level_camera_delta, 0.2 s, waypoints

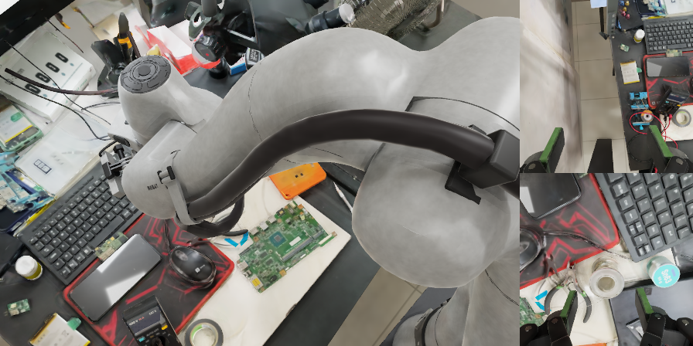R -150 878 416, 0 100 0, -43 0 90, 70. L -318 571 -25, -36 88 31, 70 3 72, 91. Camera 958, 0 89 45, 100 0 0

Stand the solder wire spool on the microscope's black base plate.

R503515501500500500501
